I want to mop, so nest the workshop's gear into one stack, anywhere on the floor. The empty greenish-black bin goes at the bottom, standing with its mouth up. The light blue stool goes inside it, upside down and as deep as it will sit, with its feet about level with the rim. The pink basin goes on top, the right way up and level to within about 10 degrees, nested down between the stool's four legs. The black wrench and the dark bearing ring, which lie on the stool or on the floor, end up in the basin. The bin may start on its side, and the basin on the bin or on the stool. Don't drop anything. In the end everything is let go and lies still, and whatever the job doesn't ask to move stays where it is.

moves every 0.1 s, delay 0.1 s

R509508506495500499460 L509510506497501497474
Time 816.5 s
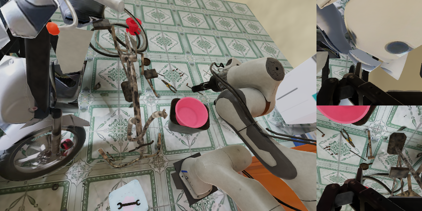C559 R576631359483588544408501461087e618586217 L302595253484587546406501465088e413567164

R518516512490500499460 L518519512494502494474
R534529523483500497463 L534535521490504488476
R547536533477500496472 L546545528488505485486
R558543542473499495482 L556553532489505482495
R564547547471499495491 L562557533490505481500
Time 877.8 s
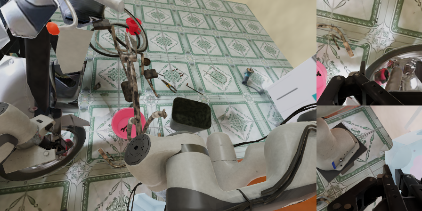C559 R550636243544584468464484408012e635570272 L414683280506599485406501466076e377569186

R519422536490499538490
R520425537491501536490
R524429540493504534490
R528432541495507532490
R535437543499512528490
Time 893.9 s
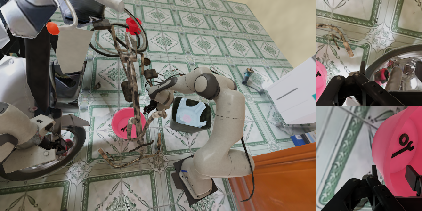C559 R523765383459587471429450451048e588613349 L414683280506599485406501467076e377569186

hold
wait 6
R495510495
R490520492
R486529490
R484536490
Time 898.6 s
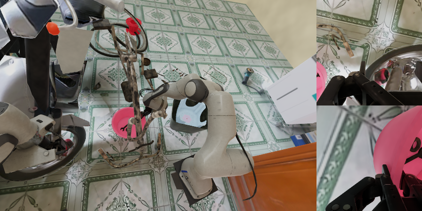C559 R516780379460587472428451450016e584624351 L414683280506599485406501467076e377569186

R527429511499503500490
R542416513498506500490
R553411512497508499490
R561413509496510500490
R565417506496511500490
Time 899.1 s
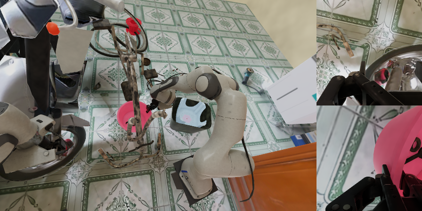C559 R531757387460588473425452454016e592607346 L414683280506599485406501467076e377569186

R567423503496512500490
R567427503496513500490
R567430502497513501490
R567432502497513502490
R569434500498513503490
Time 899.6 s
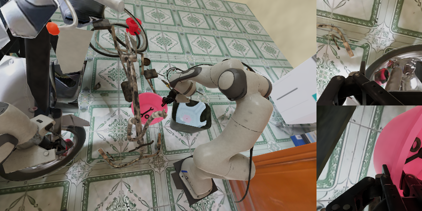C559 R560734390457587475419451469016e604587333 L414683280506599485406501467076e377569186

R570436500499513504490
R573441498500513504490
R574445497501512504490
R576453495502512504490
R577458495503512503490
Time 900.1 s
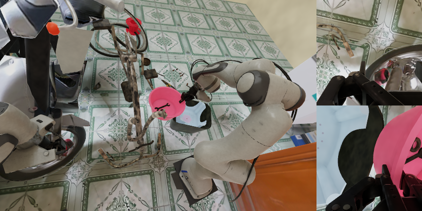C559 R591716389453586480415449484016e612575319 L414683280506599485406501467076e377569186

R579466494504512503490
R580471494505512502490
R581476493505512501490
R582480493506511500490
R579485494506510500490
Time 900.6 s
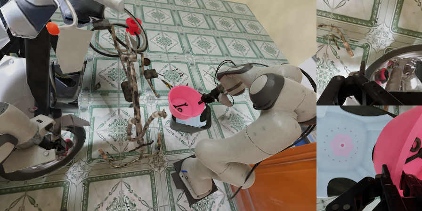C559 R624708383451587491413451497016e618571310 L414683280506599485406501467076e377569186

R577489496506509499490
R559499501505507499490
R543507504504504500490
R523508509503501500490
R511507513503500501490
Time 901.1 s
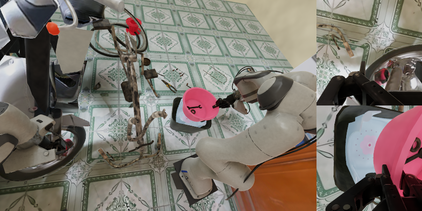C559 R646709378452588499412452504016e623571307 L414683280506599485406501467076e377569186

R506504516503499500490
R505501516503499500490
R506499516503499500490
R505499516503499500490
R504499514503499500490
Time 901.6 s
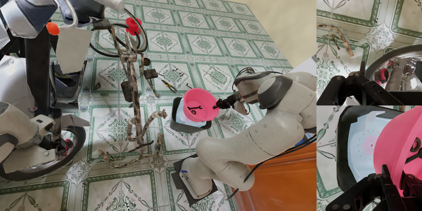C559 R647709379452588499412452503016e624573308 L414683280506599485406501467076e377569186

R502500510
R500501505
R500501502
hold
hold
